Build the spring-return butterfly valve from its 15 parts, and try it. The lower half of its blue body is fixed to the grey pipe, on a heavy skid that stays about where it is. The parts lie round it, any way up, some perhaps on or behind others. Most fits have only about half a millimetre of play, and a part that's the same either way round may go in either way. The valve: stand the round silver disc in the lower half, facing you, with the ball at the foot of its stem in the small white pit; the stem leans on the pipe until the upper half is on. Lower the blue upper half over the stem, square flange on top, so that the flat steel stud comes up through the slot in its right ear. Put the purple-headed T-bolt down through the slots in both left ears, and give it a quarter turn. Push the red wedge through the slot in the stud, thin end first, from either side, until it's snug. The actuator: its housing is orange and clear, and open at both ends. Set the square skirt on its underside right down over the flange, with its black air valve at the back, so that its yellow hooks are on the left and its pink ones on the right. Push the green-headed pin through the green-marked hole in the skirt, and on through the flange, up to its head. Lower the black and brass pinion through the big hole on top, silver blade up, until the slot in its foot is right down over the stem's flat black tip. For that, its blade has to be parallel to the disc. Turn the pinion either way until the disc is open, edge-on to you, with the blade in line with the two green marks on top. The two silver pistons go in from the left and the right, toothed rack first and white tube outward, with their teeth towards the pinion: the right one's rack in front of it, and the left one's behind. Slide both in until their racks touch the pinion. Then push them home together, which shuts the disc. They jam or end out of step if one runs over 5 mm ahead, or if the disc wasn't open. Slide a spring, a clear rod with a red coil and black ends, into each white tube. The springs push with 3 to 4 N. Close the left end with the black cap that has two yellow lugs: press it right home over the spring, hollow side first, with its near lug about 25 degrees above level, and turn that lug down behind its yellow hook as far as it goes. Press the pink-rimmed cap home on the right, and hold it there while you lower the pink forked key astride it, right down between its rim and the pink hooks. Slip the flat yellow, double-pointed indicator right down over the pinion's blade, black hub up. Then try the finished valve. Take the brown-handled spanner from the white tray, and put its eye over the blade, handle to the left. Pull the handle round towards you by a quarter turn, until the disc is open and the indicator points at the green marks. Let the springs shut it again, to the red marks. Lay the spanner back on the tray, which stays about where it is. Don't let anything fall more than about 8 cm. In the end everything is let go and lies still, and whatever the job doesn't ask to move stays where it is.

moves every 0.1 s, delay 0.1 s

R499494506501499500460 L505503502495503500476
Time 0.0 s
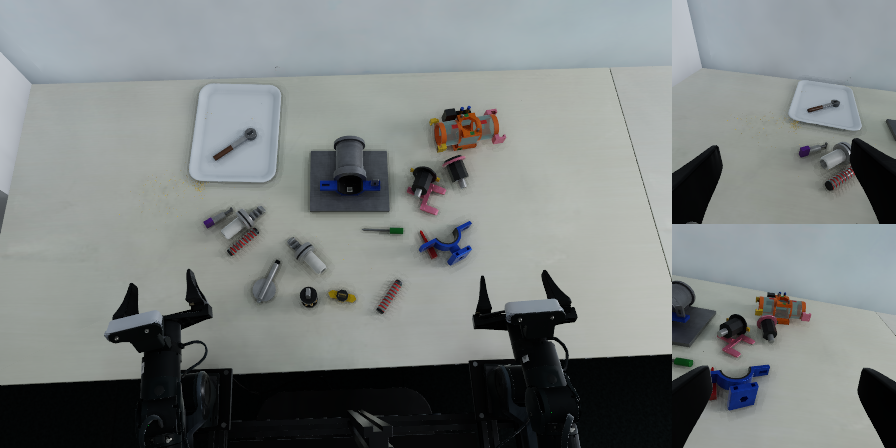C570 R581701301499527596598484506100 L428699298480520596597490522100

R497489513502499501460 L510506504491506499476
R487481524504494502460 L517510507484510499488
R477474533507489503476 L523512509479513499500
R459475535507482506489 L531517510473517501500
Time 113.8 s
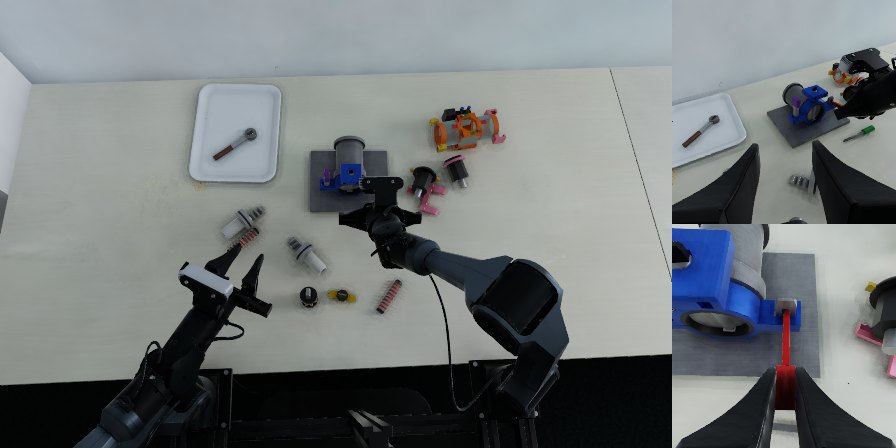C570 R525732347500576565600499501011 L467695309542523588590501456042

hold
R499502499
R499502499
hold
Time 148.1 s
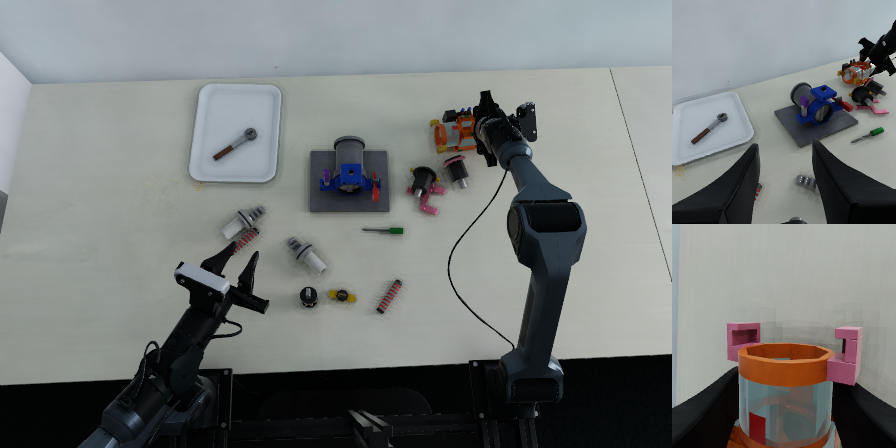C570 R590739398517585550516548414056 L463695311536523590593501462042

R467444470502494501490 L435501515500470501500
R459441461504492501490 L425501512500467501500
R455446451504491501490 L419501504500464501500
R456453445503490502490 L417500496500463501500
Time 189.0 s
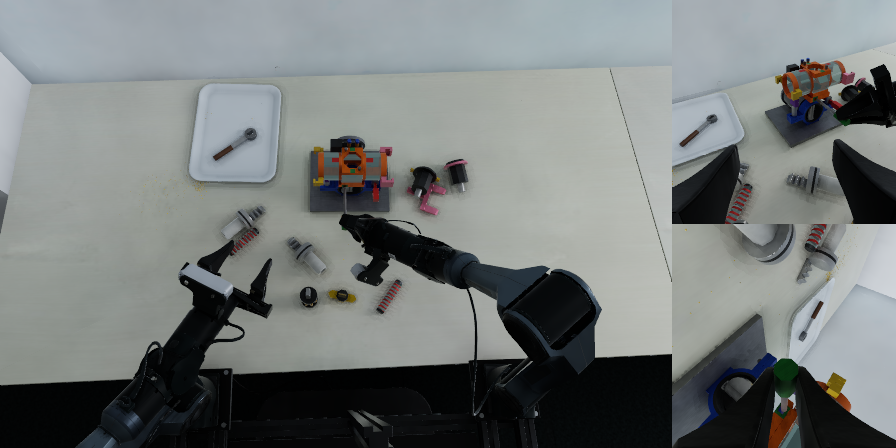C570 R507721334429549551443418499013 L467695309543523587590500456073

R500503505
R500505503
R500505503
R500504503
R500504503
R501504503
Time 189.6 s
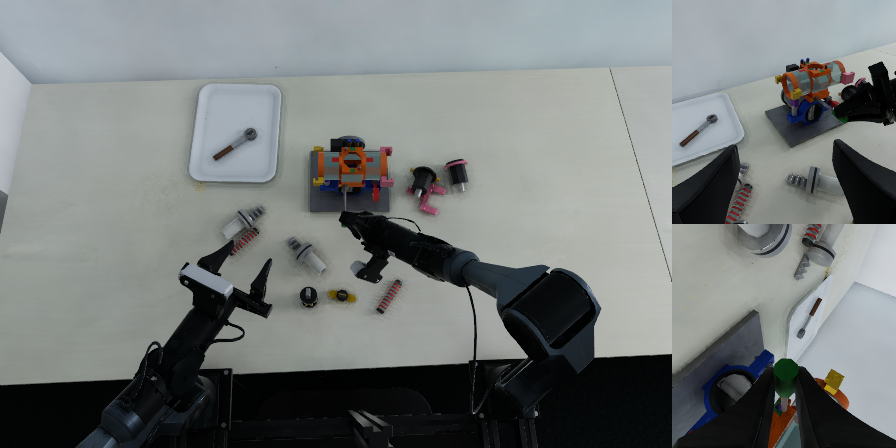C570 R507721335429548552443418499013 L467695309543523587590500456073

R501504502
R501503502
R501502502
R501501502
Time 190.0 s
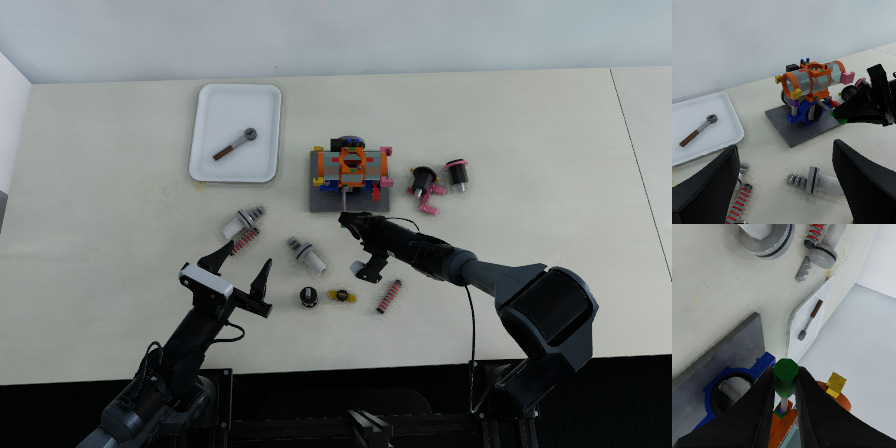C570 R507722335429549551443418499013 L467695309543523587590500456073

R501501502
R501501501
R502501503
R502501504
R500500502
R500500501
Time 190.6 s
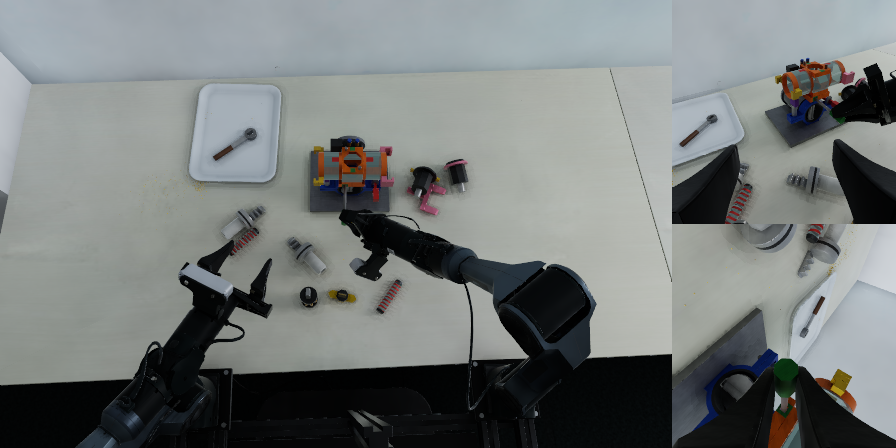C570 R507722337430549552443418500013 L467695309543523587590500456073

R500500503
R500500504
R501500504
R501500504
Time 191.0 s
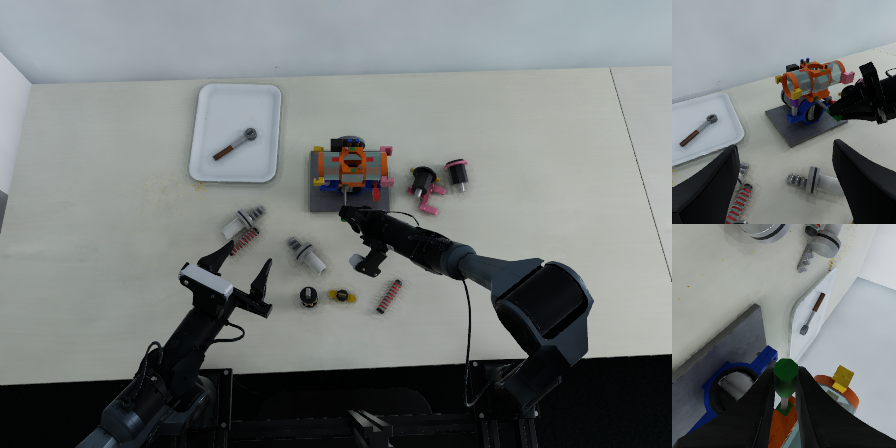C570 R507722339430548552444417501013 L467695309543523587590500456073

R500500504
R500500503
R500500503
R500500504
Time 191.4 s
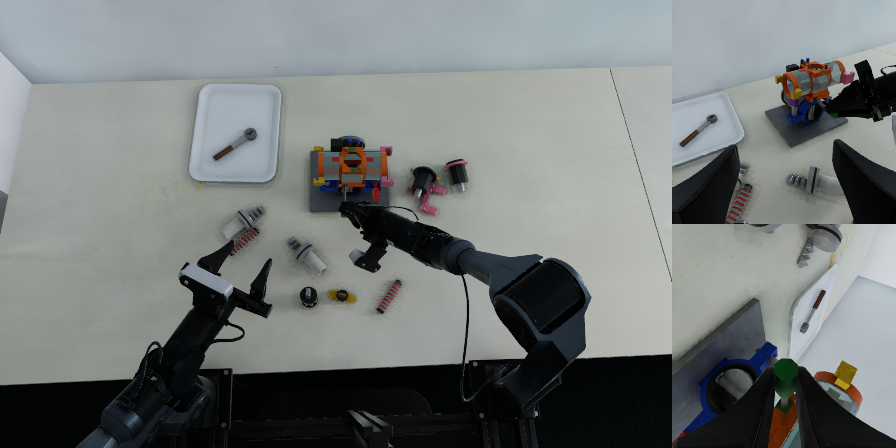C570 R507722341430548552444417501013 L467695309543523587590500456073

R501500503
R501500504
R500500505
R500500504
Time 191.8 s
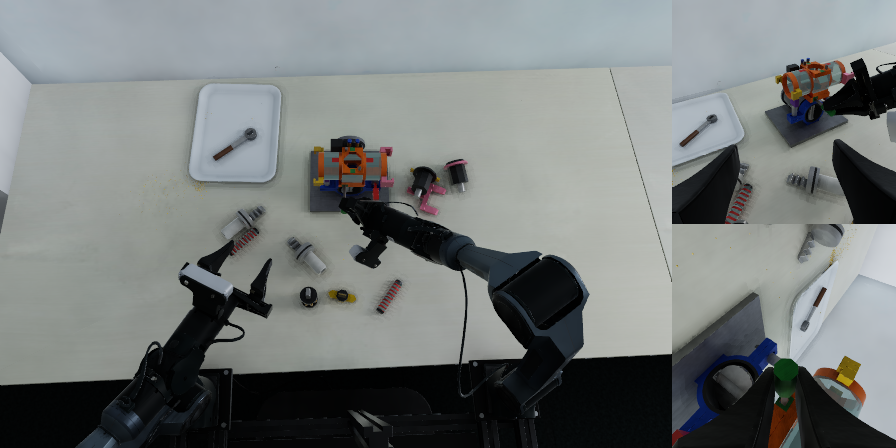C570 R507722343430548552444417501013 L467695309543523587590500456073

R500500504
R500500504
R500500503
R500500504
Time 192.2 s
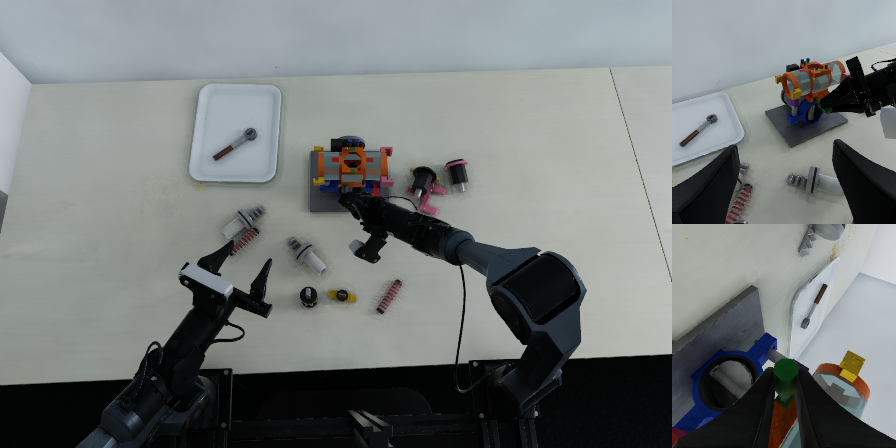C570 R507722346430548552444417500013 L467695309543523587590500456073

R500499505
R500499504
R500499504
R500500505
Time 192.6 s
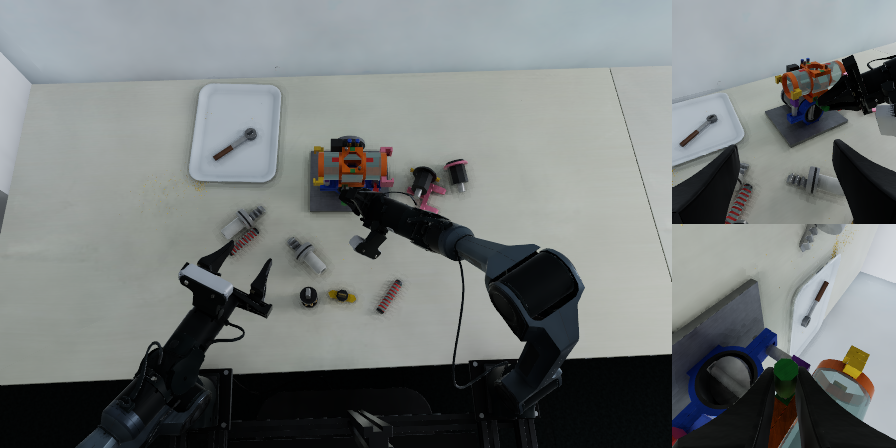C570 R507722348430548552443418500013 L467695309543523587590500456073

R500500505
R500499504
R500499504
R500500504
